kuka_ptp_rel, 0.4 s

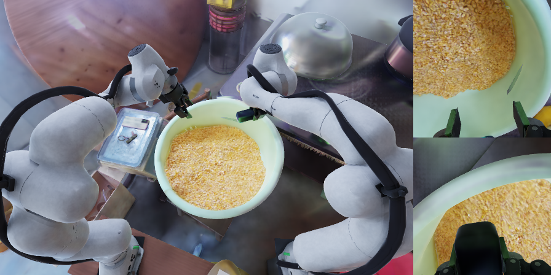R joints 4 5 18 -109 -2 114 95, 540 -170 705, 0 0 -100, -95 -32 0, 45. L joints 9 -2 -29 -116 -28 120 -97, 523 107 740, 2 -42 -91, 100 4 1, 65. Camera -92 -3 1528, 52 3 -85, 4 -100 -1

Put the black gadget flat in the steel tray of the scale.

R: PTP_REL {A1 3.03, A2 0.39, A3 1.85, A4 0.99, A5 -0.23, A6 -0.95, A7 10.83}
R: GRIP(5.2)
L: PTP_REL {A1 -2.95, A2 0.14, A3 -2.87, A4 1.68, A5 1.42, A6 1.52, A7 -8.59}
L: GRIP(66.4)
